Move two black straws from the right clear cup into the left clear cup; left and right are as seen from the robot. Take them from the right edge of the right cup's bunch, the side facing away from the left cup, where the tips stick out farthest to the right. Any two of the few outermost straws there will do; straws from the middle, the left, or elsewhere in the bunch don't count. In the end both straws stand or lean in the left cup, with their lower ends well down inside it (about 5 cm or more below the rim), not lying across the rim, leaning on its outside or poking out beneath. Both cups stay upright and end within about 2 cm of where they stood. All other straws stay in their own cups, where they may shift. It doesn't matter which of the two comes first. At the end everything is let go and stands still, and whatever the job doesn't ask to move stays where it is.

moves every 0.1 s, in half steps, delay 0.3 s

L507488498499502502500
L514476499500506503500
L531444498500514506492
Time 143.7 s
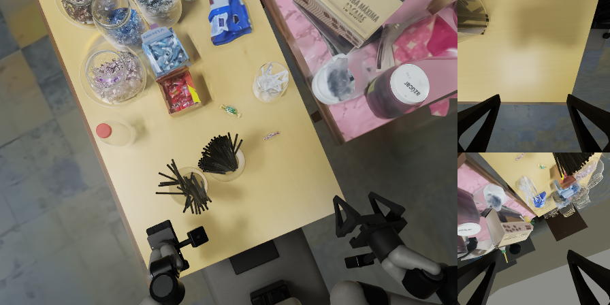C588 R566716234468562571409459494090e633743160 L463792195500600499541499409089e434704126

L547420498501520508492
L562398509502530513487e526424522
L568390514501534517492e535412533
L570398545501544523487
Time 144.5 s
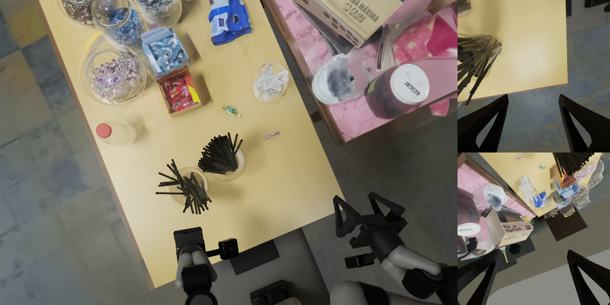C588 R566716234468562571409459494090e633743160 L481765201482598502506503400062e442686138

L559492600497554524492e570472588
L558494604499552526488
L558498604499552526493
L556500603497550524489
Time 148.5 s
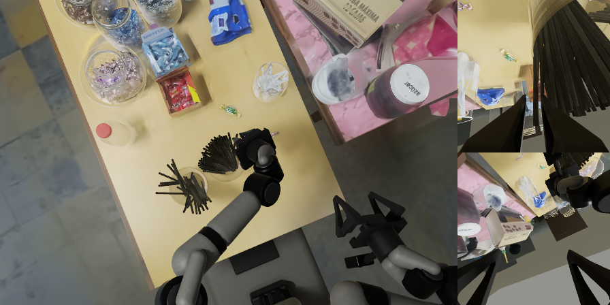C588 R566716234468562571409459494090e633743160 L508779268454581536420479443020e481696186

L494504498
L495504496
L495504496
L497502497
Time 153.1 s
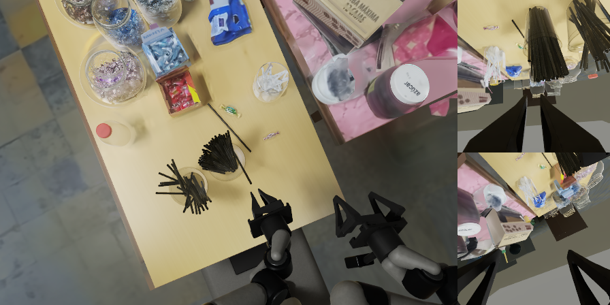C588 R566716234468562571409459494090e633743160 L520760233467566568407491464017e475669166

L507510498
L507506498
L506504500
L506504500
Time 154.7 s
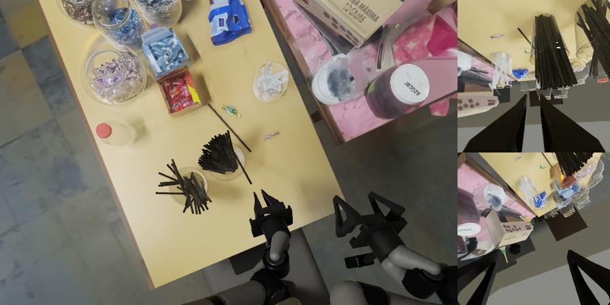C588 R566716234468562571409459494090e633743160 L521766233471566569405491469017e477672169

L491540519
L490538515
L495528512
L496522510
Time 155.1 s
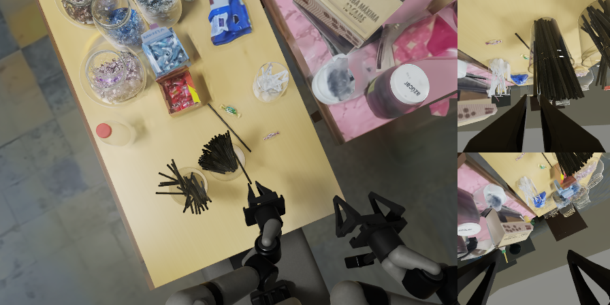C588 R566716234468562571409459494090e633743160 L517775239471568567405490469017e476678173

L498514509
L499510504
hold
hold
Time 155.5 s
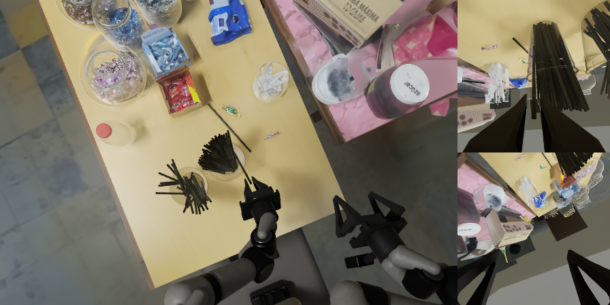C588 R566716234468562571409459494090e633743160 L516780241471569567405490470017e476681176

L500500500500500500483
L500498500500500500483
L500500500500500500495
hold
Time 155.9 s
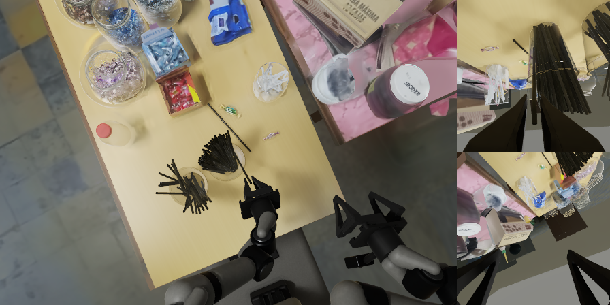C588 R566716234468562571409459494090e633743160 L516780241472569567405490470011e476682176

hold
hold
hold
hold
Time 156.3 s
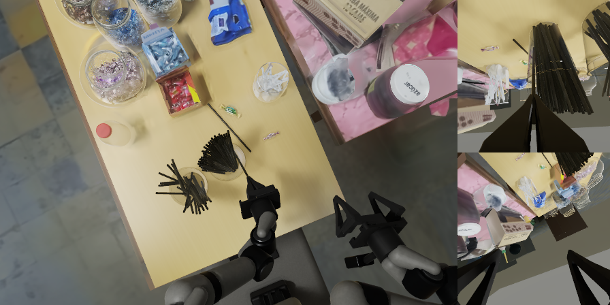C588 R566716234468562571409459494090e633743160 L516780241472569567405490470003e476682176

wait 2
L501494498
L502488494
L505470491498498499498
L510454485
L506430487494496495498
L500418482487492494498
L492394493482488490498
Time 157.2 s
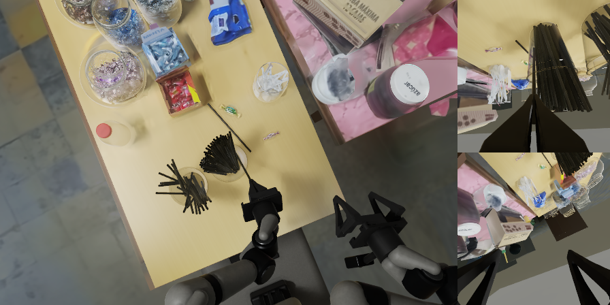C588 R566716234468562571409459494090e633743160 L518778239473570567405491471003e475680174

L486386498475486486498
L473384513475484483498
L463390524472484483498
L453398536471484485498
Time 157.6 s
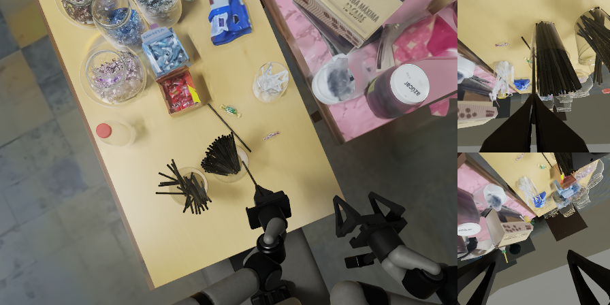C588 R566716234468562571409459494090e633743160 L521761236477580556405495469003e471671165

L455402543472486483498
L457420537472488483498
L465430533475488486498
L479454521481492491498
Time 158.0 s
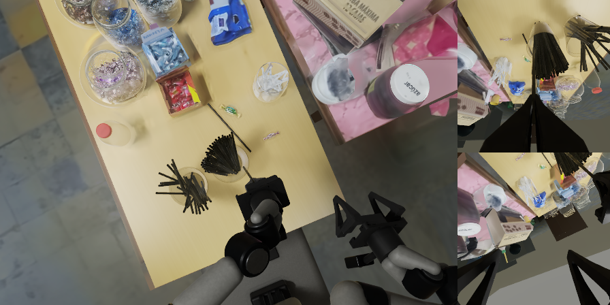C588 R566716234468562571409459494090e633743160 L515739242484592537408499461003e465667159

L494472510488498495498
L500490500494502498498
L501496498
hold
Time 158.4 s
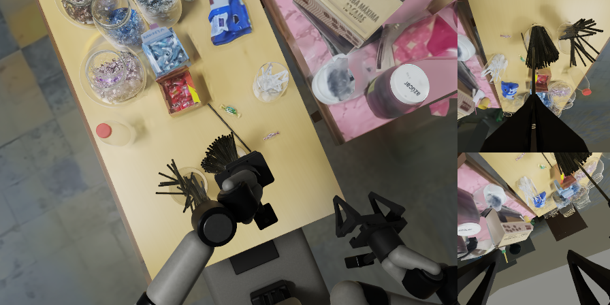C588 R566716234468562571409459494090e633743160 L508726248490597521412501453002e465669162

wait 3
L490496499
L479496500497498500498
L451498502494496498498
L421496505491492495498
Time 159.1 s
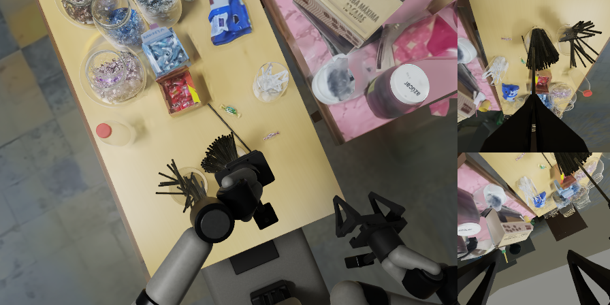C588 R566716234468562571409459494090e633743160 L508725248491597521411502454002e465670163

L397496505488490495498e484506491
L391496506488490495498e488506495
L391502503488490495498
L394508503490490494498
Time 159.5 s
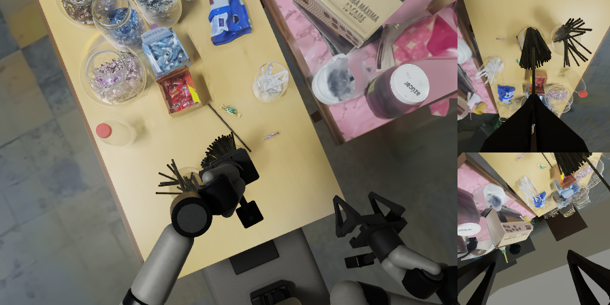C588 R566716234468562571409459494090e633743160 L498725249493599516412502453002e462672163

L416542501491492495498
L442570497493494496498e495520509
L474588496e498516506
L496586499
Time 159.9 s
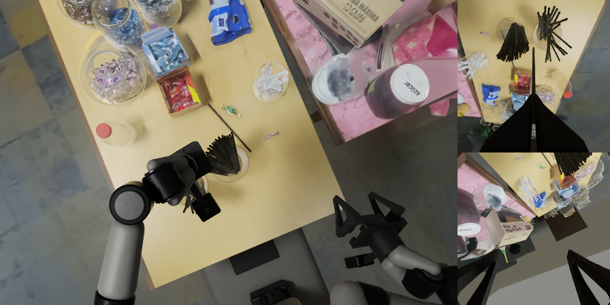C588 R566716234468562571409459494090e633743160 L475726250497600508416502446002e459676163

L511580499
L504584495
L500580494
L498568496
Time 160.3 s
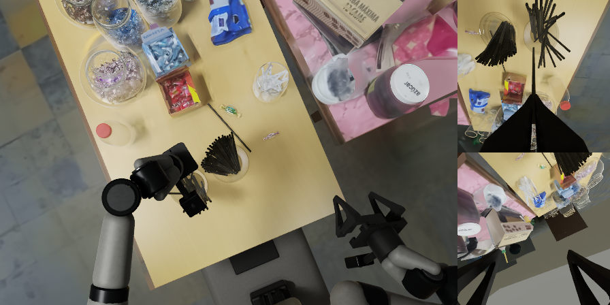C588 R566716234468562571409459494090e633743160 L472742249498600506416501446002e458679164

L498562499
L497564497
L500562497
L503558497
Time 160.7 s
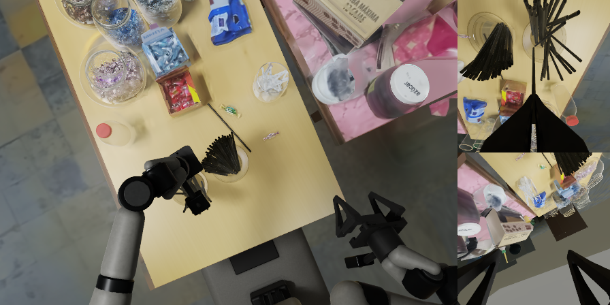C588 R566716234468562571409459494090e633743160 L473756248498600506416501446002e456684165

L503546497
L504538498
L504524501
L504518501
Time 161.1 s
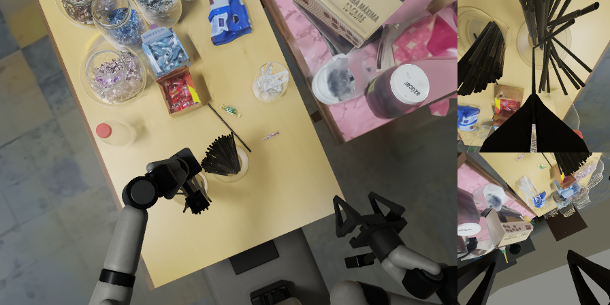C588 R566716234468562571409459494090e633743160 L472768247497600505416501445002e454688166

L502510501
L502506501
hold
hold
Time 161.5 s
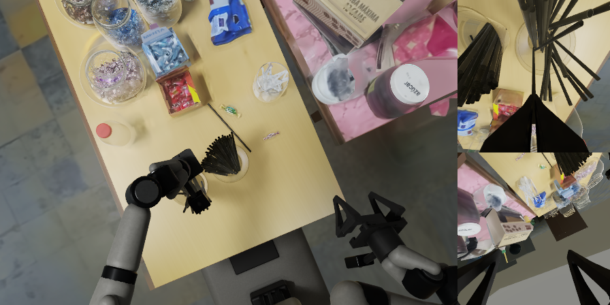C588 R566716234468562571409459494090e633743160 L473772247498600505416501445002e454690167

hold
hold
hold
hold
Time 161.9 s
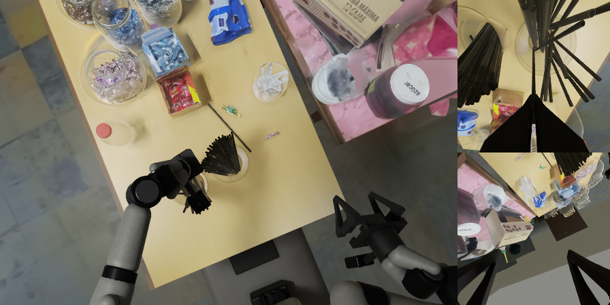C588 R566716234468562571409459494090e633743160 L473772247498600505416501445002e454690167

L500498500500500500522
L500498500500500500522
L500492500500500500517
L500486500
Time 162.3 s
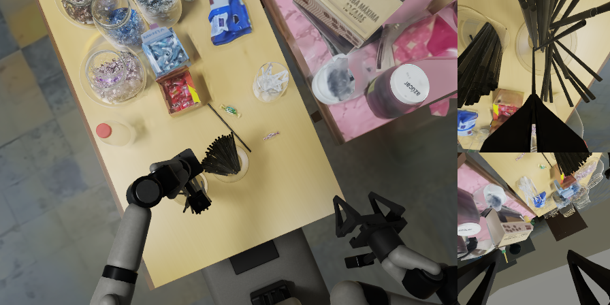C588 R566716234468562571409459494090e633743160 L473772247497600506416501445005e454690167

L500472497
L500456497
L495428496
L488410492
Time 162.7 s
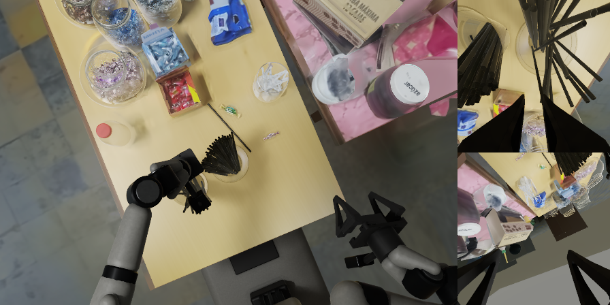C588 R566716234468562571409459494090e633743160 L473772247498600506416501445024e454690167

L479392482502496501510
L474390466500494503510
L448418441500486503510
L431444421500480503506
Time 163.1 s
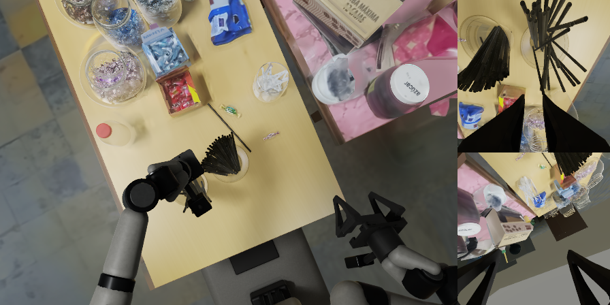C588 R566716234468562571409459494090e633743160 L474757245499600505416502445028e454683161

L416472408500474503506
L417480409502472501500
L425478413503474500505e480486395
L426478414503474500500e486492397
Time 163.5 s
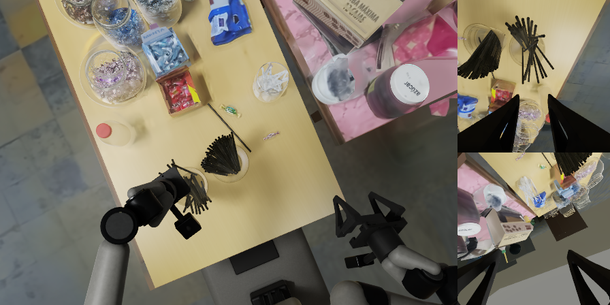C588 R566716234468562571409459494090e633743160 L465746233497600504421500438038e452675149

L422482410502472501506
L420484406502472501500
L434484421502476501500
L448484435500482500500
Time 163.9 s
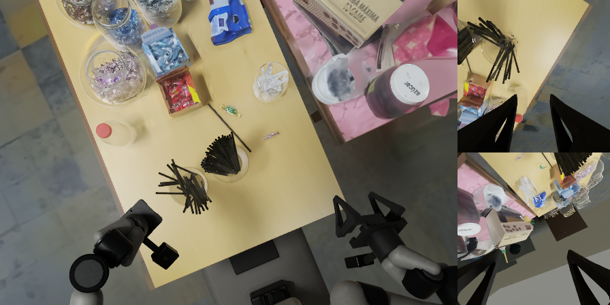C588 R566716234468562571409459494090e633743160 L451744215497600504433501425044e449672130

L467488458500488500500
L481492473500494500500
L492494485
L495494490
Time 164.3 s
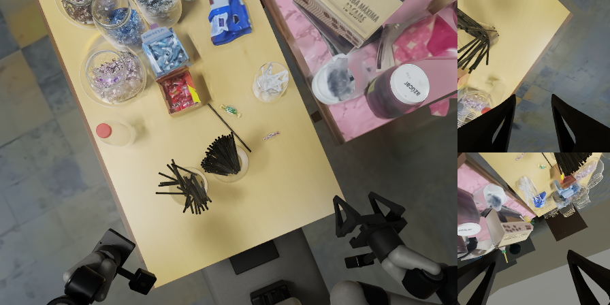C588 R566716234468562571409459494090e633743160 L439742201496600504446501416047e449671116

L498494493
L498496496
L498496496
L500496494
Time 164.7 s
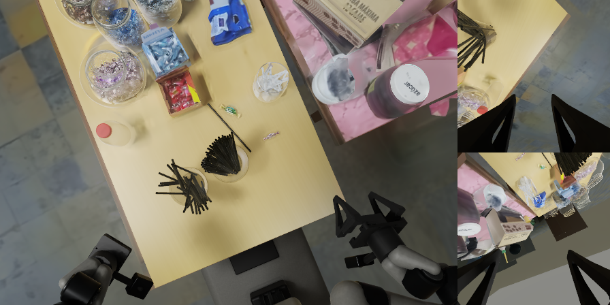C588 R566716234468562571409459494090e633743160 L437742199496600504447501415047e450671113

L498496496
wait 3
R502504507498502506500
R504506511492504512500
R508516528483512528492
R508526539477516541492e490532496
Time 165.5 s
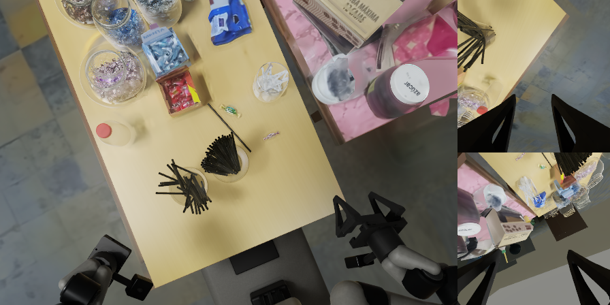C588 R566716234467562571409459494090e633743159 L437742199496600504447501415047e450671113

R516538551472522550487e487540491
R515536556471524554491
R514548557470526556486
R514562557467526556491
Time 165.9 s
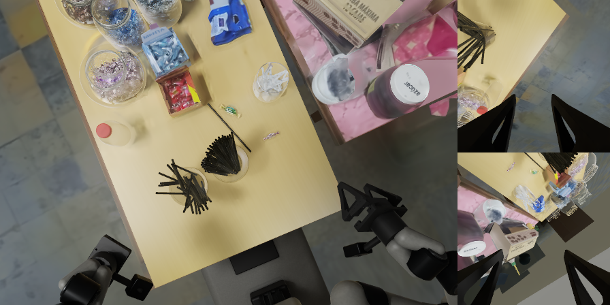C588 R567721240460564565420440510079e633746158 L437742199496600504447501415047e450671113

R512574556467528556486
R509580556467530553491e488532489
R501592554465530552485e486532495
R491590550465530552490
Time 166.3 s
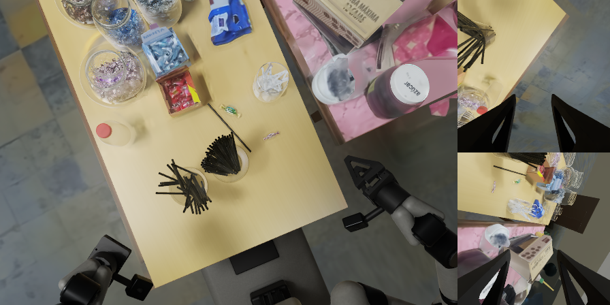C588 R569731252446559559453420537060e631751156 L437742199496600504447501415047e450671113

R477598544465530549485
R468612536462528546490
R452614524462524541487
R446612522461522535492
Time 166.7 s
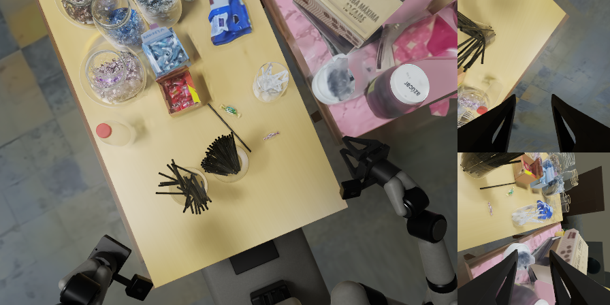C588 R570752264438553558497424565039e630756155 L437742199496600504447501415047e450671113

R436600516464520532495e492514546
R430596510464520529500e488514550
R421586500465516525500
R419580495466514521500
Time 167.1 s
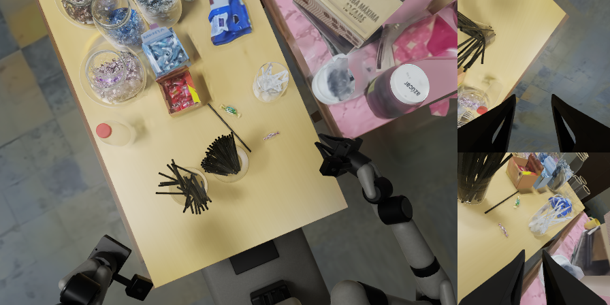C588 R559777267432551553528451582023e629758160 L437742199496600504447501415047e450671113

R414564489470510516500
R418552487471508515500
R431532488479506511500
R444524488485504508500
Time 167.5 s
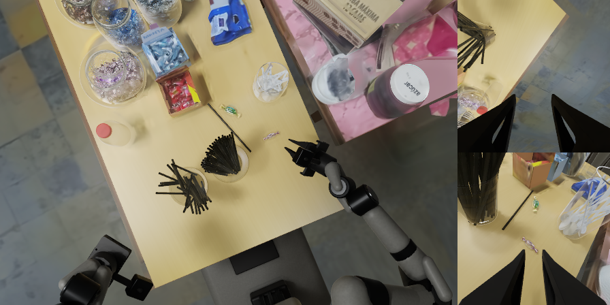C588 R542798264429553546543481588023e625761169 L437742199496600504447501415047e450671113

R463512494490504505500
R477508499493504502500e491500516
R492502503e499494513
hold
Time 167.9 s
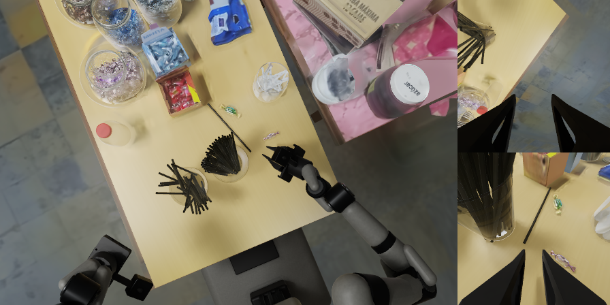C588 R527807259426555538546500589023e619765175 L437742199496600504447501415047e450671113

R505502504
R503502503
R503500503
R502498504
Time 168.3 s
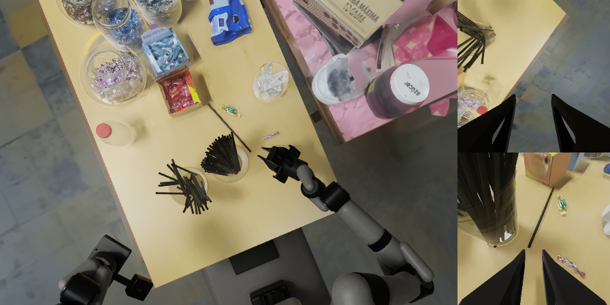C588 R526807259426555539547501588023e618766176 L437742199496600504447501415047e450671113

hold
hold
hold
hold
R496504502
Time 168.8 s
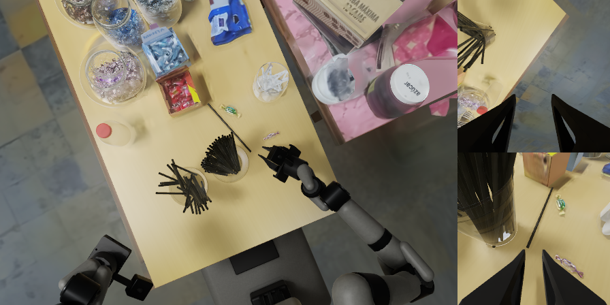C588 R526807260426555539547501588023e618766177 L437742199496600504447501415047e450671113

R492508503
R486508504
R486504507
R486502507
R486504507
R486504504e495498512
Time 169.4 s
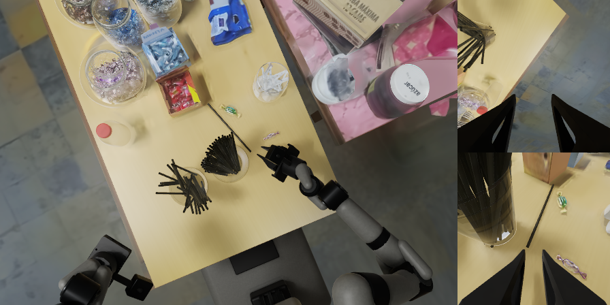C588 R525809260427556539547501588023e617766178 L437742199496600504447501415047e450671113

R485502505e495498512
R486502507
R486504507
R485504505
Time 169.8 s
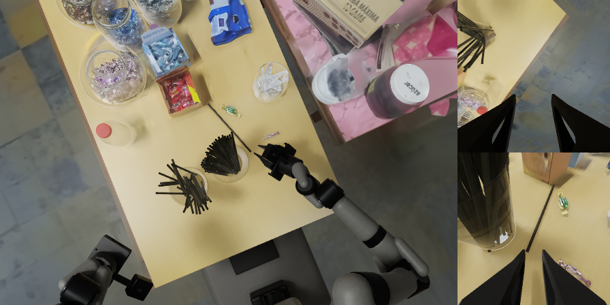C588 R523810261427556539548501588023e616766179 L437742199496600504447501415047e450671113

R483502504
R486502507
R485502505
R485504505503498503500
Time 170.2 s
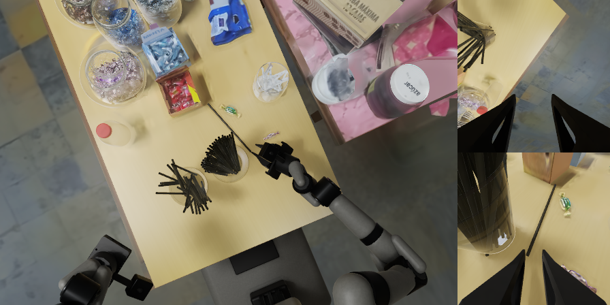C588 R521812262427556539547501588023e614767181 L437742199496600504447501415047e450671113

R485504505
R485506502
R480504501
R482504503
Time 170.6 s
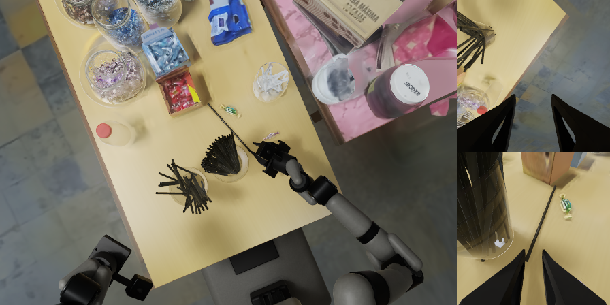C588 R519813263427555540548500588023e612768182 L437742199496600504447501415047e450671113

R482504503
R486502501
R489504498
R491508498
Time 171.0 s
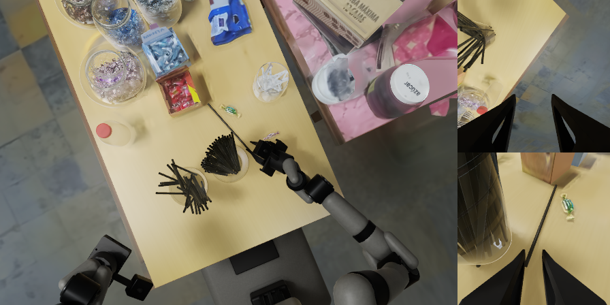C588 R517815264427555540548500588023e610769182 L437742199496600504447501415047e450671113

R491508495
R490506496
R491506498
R491510495
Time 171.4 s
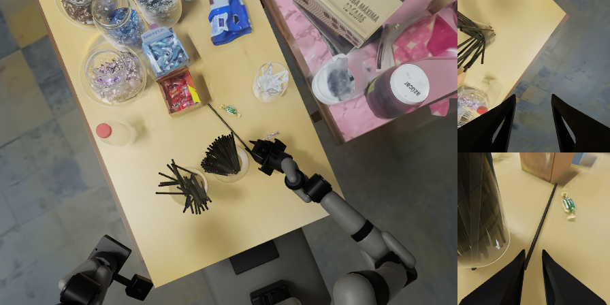C588 R517816265427555540548500588023e609769183 L437742199496600504447501415047e450671113

R492514493
R500500500500500500500
R500500500
hold
